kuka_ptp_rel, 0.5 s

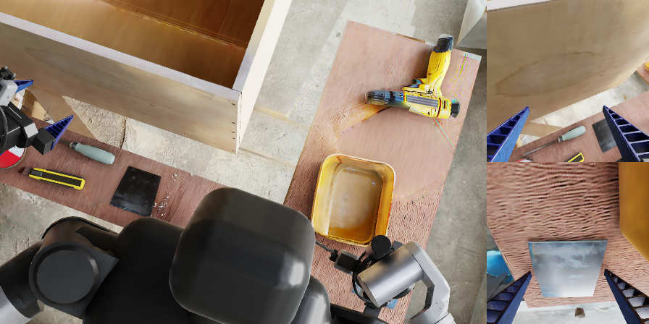R joints 2 -64 28 -137 -39 89 -122, 161 -311 12, -1 -5 -100, 100 -10 0, 103. L joints 66 50 69 -130 126 52 135, 241 415 313, 75 -31 -58, -36 -93 3, 103. Camera 37 -37 1374, 20 7 -98, 34 -94 0

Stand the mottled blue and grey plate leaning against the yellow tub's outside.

R: PTP_REL {A1 0.17, A2 0.01, A3 -0.09, A4 0.19, A5 -0.18, A6 -0.44, A7 -0.24}
R: GRIP(70.1)
